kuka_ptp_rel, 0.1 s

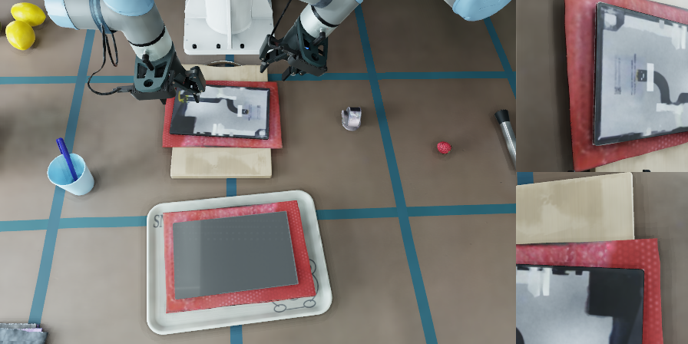R joints 22 -67 108 -80 106 81, 319 -120 61, 1 16 -99, -9 -98 -16, 80. L joints -17 -131 -103 74 -253 99, 245 109 70, -4 -43 -90, -8 -90 43, 61. Camera 850 2 799, -41 7 -91, 6 100 5

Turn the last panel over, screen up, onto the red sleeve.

R: PTP_REL {A1 -0.09, A2 -0.10, A3 -0.23, A4 0.34, A5 -0.07, A6 0.04}
R: GRIP(80.0)
L: PTP_REL {A1 0.18, A2 0.14, A3 0.36, A4 -0.50, A5 -0.16, A6 -0.07}
L: GRIP(60.0)
